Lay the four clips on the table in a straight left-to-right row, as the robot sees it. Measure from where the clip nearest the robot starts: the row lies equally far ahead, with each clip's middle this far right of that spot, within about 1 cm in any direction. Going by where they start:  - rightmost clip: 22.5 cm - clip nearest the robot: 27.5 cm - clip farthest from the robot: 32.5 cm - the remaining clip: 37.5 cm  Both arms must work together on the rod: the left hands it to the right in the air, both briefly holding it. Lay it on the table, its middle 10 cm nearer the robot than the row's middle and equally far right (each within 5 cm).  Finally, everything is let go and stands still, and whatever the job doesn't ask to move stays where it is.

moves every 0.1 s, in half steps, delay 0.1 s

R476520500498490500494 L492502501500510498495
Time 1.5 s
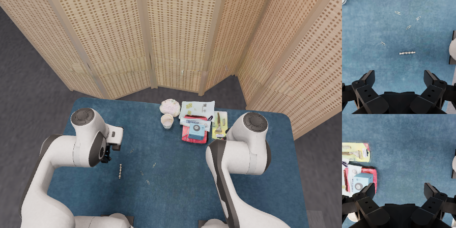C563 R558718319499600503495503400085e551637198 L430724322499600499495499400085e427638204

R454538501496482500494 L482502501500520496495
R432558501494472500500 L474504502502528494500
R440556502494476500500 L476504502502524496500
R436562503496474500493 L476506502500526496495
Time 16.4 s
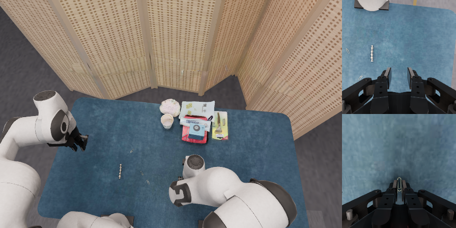C563 R522793295499599488600500495007e543632254 L392729324501596474400500497029e413632229

R498496496
R498496496
R498496496
R498496496
R498496496
R498496496
R498496496
R498496496500500500520
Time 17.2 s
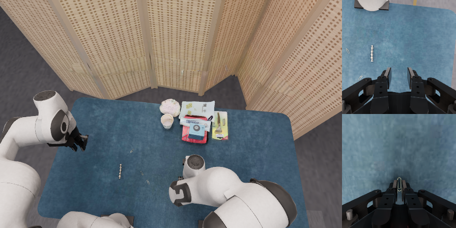C563 R522793295499599488600500495007e543632254 L392729324501596474400500497029e413632229

R498494496500500500520
R500484498500500500519
R500476498500500500509
R494462498500496500500
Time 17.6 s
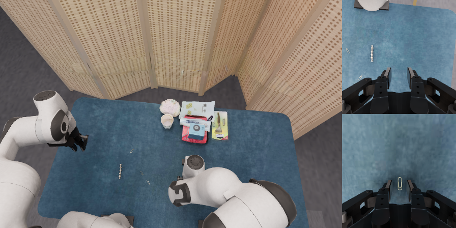C563 R522793295499599488600501495027e543631253 L392729324501596474400500497029e413632229

R486450497500494498500
R466454496502488498500
R448458498504484498500
R424472497504480500500
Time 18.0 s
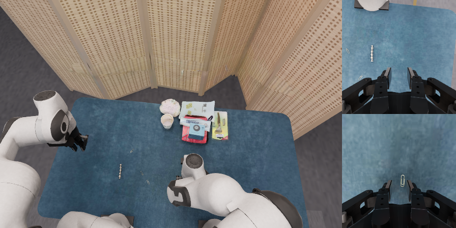C563 R519788296499599489600501499026e543630247 L392729324501596474400500497029e413632229

R408484497504478500500
R410494496502478498500
R406500499502478498500
R402506501502478498500
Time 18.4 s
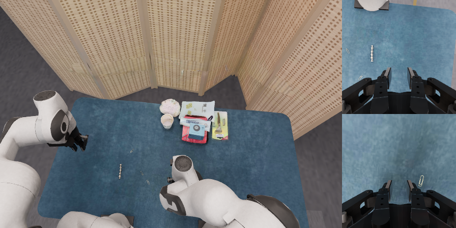C563 R508785296500600493599501512026e542630244 L392729324501596474400500497029e413632229

R408510501500480498500
R402512503500478500500
R398514503500478500500
R404514503502480500500
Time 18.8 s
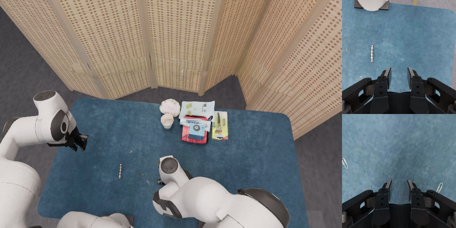C563 R495785296501600495597500525026e539631247 L392729324501596474400500497029e413632229

R400516503502480500500
R396516503502478502500
R402516503502480502500
R404518505502480502500
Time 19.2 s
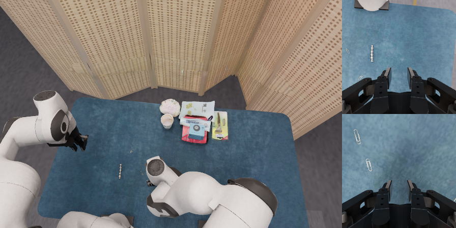C563 R482785296501600498593500537026e536633253 L392729324501596474400500497029e413632229

R414520504502482502500
R424520505502486500500
R448520506500492500500
R461526509500494498500
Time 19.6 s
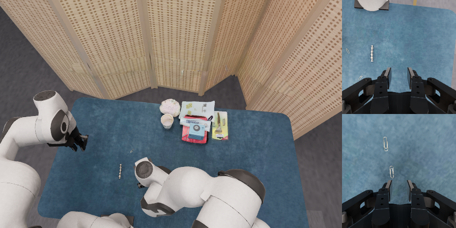C563 R470786296499600500588501547026e532635258 L392729324501596474400500497029e413632229

R471528510
R473530510500498498500
R478526508
R484526507
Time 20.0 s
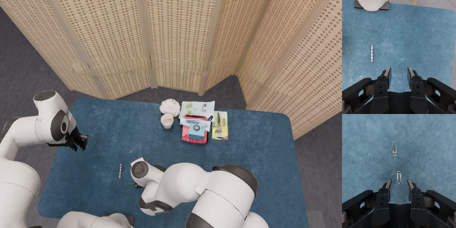C563 R466788296499600499586501550026e530637262 L392729324501596474400500497029e413632229

R488528507
R490526507
R490524507
R490524507
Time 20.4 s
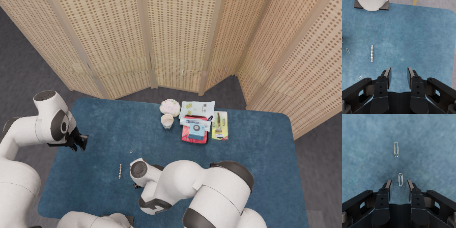C563 R466790296500600499586501551026e528638264 L392729324501596474400500497029e413632229

R490522507
R492520507
R492520507
R492518507
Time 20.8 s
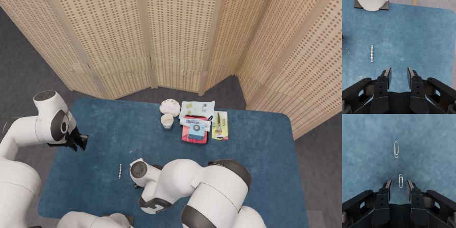C563 R466792296500600499586501551026e527639266 L392729324501596474400500497029e413632229

R492516507
R492514507
R492512507
R492512507
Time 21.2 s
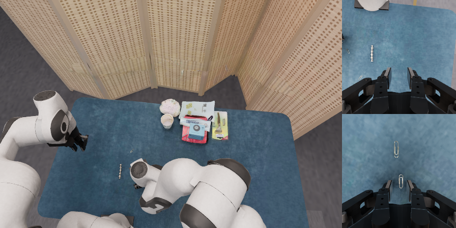C563 R466793296500600499586501551026e527640266 L392729324501596474400500497029e413632229

R492510505
R494508502
R496504502
R498502502
